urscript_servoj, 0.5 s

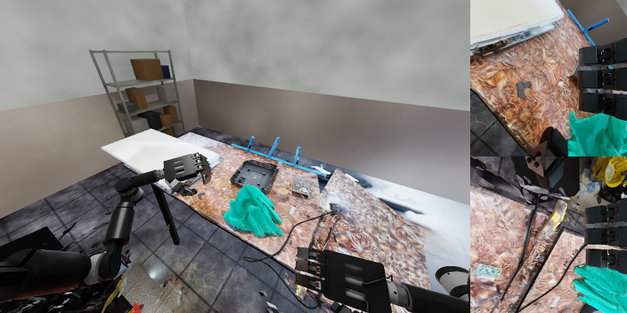R joints 49 -9 -93 -135 66 -7 -42, 201 -258 94, 24 -22 -94, -83 -54 -8, 65, tips -112 -57 136, -124 -130 138, -100 -151 138, -74 -168 130. L joints -108 -73 -119 80 -95 -86 -80, 582 165 148, 29 -9 -95, 78 -55 29, 46, tips -111 63 133, -111 116 134, -87 135 133, -63 154 127. Torso joints 258. Base. Camera 34 1 679, 83 0 -55, 0 -100 0
servoj([0.8472, -0.1570, -1.6266, -2.3623, 1.1517, -0.1283, -0.7323]) # right
rq_move(110) # right
set_thumb([-0.112, -0.057, 0.136]) # right
set_index([-0.124, -0.130, 0.138]) # right
set_middle([-0.100, -0.151, 0.138]) # right
set_ring([-0.074, -0.168, 0.130]) # right
servoj([-1.8903, -1.2717, -2.0725, 1.3876, -1.6573, -1.4955, -1.4036]) # left
rq_move(152) # left
set_thumb([-0.111, 0.063, 0.133]) # left
set_index([-0.111, 0.116, 0.134]) # left
set_middle([-0.087, 0.135, 0.133]) # left
set_ring([-0.063, 0.154, 0.127]) # left
set_torso([0.258])
set_base([0.000, 0.000, 0.0000])

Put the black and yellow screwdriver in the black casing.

rq_move(112) # right
set_index([-0.124, -0.131, 0.138]) # right
set_ring([-0.075, -0.168, 0.130]) # right
rq_move(153) # left
set_thumb([-0.111, 0.064, 0.132]) # left
set_middle([-0.086, 0.134, 0.133]) # left
set_ring([-0.064, 0.154, 0.127]) # left
set_base([0.025, -0.003, 0.0134])
